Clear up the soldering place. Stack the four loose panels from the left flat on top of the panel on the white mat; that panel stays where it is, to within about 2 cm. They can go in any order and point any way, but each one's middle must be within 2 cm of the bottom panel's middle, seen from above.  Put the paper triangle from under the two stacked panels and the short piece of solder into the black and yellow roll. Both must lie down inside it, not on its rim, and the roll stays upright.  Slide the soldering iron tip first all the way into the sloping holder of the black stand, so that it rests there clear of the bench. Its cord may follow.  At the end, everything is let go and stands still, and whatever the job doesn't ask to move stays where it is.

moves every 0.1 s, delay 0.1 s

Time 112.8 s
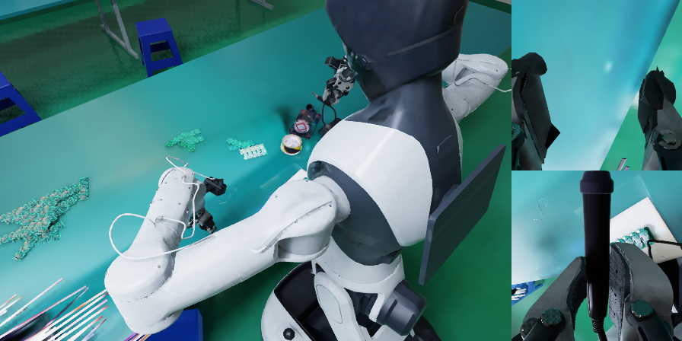C549 R567679492446584503584554498013e670629453 L462716377510599514583499444053e460622295

R485521520493518501490
R485523521493519502490
R486526518493519502490
R486528519494518502490
R487529517493518501490
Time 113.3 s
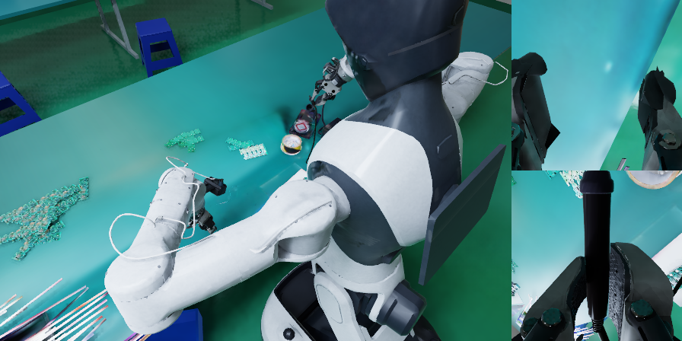C549 R558691504444582513573556460013e663631459 L462716377510599514583499444053e460622295

R488528517493519501490
R487527517494518502490
R489525515494516502490
R494518509495511500490
R499515509498506500490
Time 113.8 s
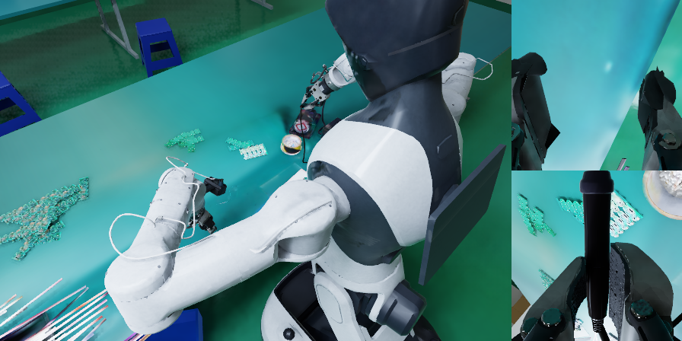C549 R553700511446582520557553438013e657633463 L462716377510599514583499444053e460622295

R501513511499503500490
R504513510
R503510508499502500490
R502509507
R502509505
